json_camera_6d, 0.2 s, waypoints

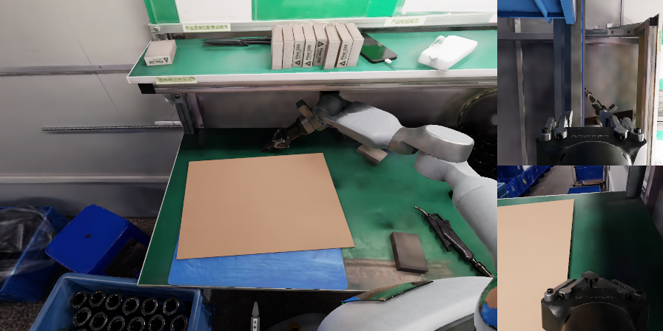R 54 -60 949, -78 47 41, -5 -71 71, 0. L 17 364 605, 3 -78 63, -4 -63 -78, 46. Camera 707, -3 -63 -77
{"right": {"position": [0.054, -0.060, 0.949], "rotation": [-0.619, -0.532, -0.578, -0.052, -0.706, 0.706], "gripper": 0.000}, "left": {"position": [0.017, 0.364, 0.605], "rotation": [-0.999, 0.001, 0.052, -0.040, -0.629, -0.776], "gripper": 0.046}}

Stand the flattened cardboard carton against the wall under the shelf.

{"right": {"position": [0.052, -0.040, 0.930], "rotation": [-0.617, -0.530, -0.582, -0.070, -0.699, 0.711], "gripper": 0.000}, "left": {"position": [0.017, 0.363, 0.605], "rotation": [-0.999, -0.001, 0.050, -0.038, -0.629, -0.776], "gripper": 0.045}}
